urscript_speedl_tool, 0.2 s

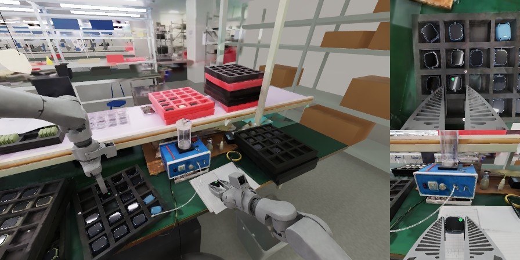R 94 590 503, -45 47 76, 86 0 51, 45. L -411 578 481, -1 100 0, 63 1 -78, 45. Base. Camera 671, 0 51 86, 100 0 0

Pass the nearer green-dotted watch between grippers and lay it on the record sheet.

speedl(in_tool([-0.137, 0.004, 0.077, 0.00, -0.02, 0.00]), a=5) # right
rq_move(167) # right
speedl(in_tool([-0.011, 0.005, 0.093, 0.00, -0.01, 0.00]), a=5) # left
rq_move(156) # left
set_base([0.000, 0.000, 0.00])
